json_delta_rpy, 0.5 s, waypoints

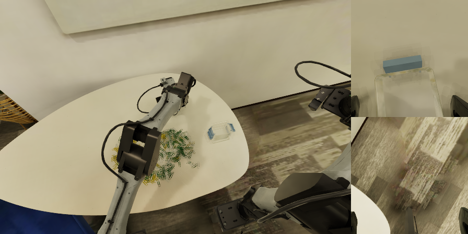R 150 -467 293, 23 -36 -90, -84 -54 0, 97. L 520 -79 38, 63 12 -77, 15 -99 -2, 86. Camera 12 27 701, 52 -14 -84, -27 -96 0

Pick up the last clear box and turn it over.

{"right": {"position": {"x": 34.6, "y": -4.0, "z": -1.0}, "rotation": {"roll": 0.6, "pitch": -6.4, "yaw": 1.2}, "grip": 1.00}, "left": {"position": {"x": -2.0, "y": -0.4, "z": -2.1}, "rotation": {"roll": -0.3, "pitch": 0.6, "yaw": 0.3}, "grip": 0.74}}
